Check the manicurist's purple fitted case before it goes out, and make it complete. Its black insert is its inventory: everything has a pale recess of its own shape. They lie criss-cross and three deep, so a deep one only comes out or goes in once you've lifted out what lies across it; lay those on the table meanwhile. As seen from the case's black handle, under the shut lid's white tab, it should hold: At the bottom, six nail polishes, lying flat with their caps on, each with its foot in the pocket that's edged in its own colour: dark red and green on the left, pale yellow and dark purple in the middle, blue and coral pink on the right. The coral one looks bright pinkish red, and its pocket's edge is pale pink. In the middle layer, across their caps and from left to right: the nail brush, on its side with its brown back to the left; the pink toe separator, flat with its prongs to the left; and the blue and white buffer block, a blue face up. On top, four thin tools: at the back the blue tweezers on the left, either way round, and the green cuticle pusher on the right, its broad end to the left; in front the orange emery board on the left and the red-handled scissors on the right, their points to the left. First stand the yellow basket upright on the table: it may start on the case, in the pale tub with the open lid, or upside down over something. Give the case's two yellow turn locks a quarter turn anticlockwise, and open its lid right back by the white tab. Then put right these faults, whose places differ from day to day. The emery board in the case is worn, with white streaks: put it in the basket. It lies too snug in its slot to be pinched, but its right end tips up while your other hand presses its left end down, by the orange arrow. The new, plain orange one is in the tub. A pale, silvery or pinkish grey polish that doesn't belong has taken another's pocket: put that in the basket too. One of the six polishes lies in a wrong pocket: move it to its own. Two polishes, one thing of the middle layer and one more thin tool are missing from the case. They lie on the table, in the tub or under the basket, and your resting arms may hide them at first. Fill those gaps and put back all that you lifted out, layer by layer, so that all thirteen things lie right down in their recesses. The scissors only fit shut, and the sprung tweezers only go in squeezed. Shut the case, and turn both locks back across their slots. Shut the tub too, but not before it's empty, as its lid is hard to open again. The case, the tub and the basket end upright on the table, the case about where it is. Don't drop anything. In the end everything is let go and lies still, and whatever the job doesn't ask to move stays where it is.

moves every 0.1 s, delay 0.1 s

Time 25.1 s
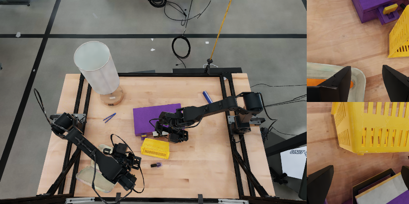C566 R514752307461586469408467523077 L464742289515587547597497475034

hold
hold
hold
R509491509500500500460
R517483518500500500460
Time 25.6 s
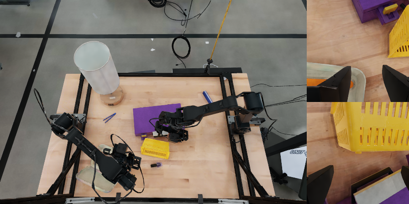C566 R515751308460586469409466523065 L464742289515587547597497475034

R521481521500500500460
R523490523500500500474 L511503502500502500500
R525497525500500500486 L522505503500504500500
R524501525500500500495 L525506505500504500500
